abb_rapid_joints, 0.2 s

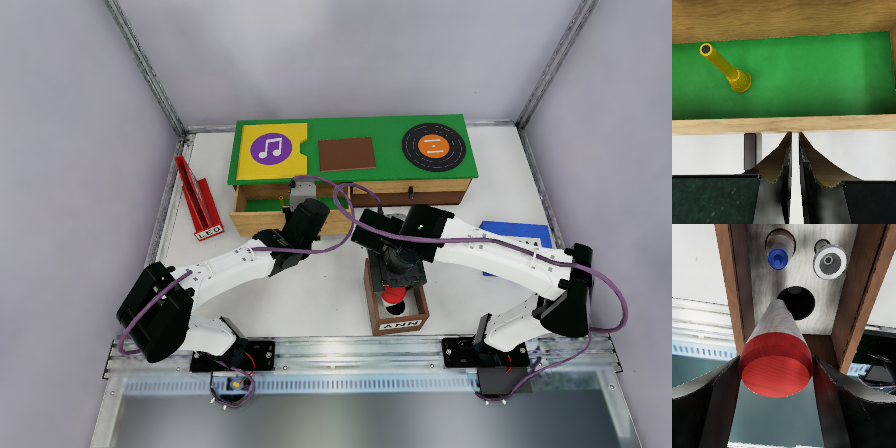R joints 65 83 80 -78 9 57, 108 -75 176, 17 6 -98, 13 -99 -4, 56. L joints -44 77 45 -9 -37 -25, 308 128 122, 84 0 -54, -1 -100 -3, 5. Camera -178 35 956, 50 1 -87, -1 -100 -2
T_ROB_R: MoveAbsJ [64.5,83.4,79.5,-78.0,8.9,56.5], vmax, fine, tool0;
T_ROB_R: g_MoveTo 55.9;
T_ROB_L: MoveAbsJ [-44.4,77.1,44.5,-8.6,-37.3,-25.4], vmax, fine, tool0;
T_ROB_L: g_MoveTo 5.3;

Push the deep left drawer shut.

T_ROB_R: MoveAbsJ [64.1,83.1,78.0,-79.8,9.8,58.0], vmax, fine, tool0;
T_ROB_R: g_MoveTo 14.4;
T_ROB_L: MoveAbsJ [-37.8,84.0,51.6,-2.8,-32.5,-18.9], vmax, fine, tool0;
T_ROB_L: g_MoveTo 3.7;
